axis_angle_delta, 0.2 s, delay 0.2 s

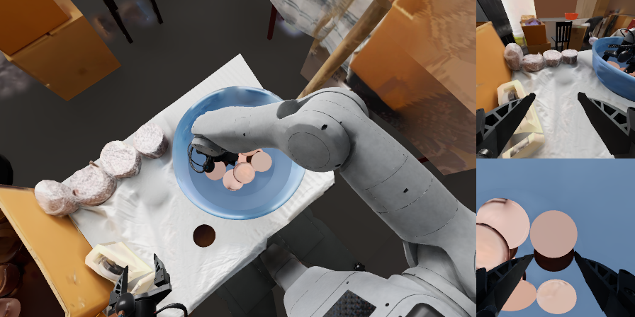R 481 -65 16, 0 0 -100, 87 50 0, 82. L 354 296 168, 77 -24 -59, -29 -96 1, 82. Camera 268 23 831, 20 -17 -97, -65 -76 0

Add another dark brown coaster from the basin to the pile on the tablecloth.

right position: 0.0 0.0 0.0; rotation: -0.19 -0.41 0.89 0.1; gripper: 5.8
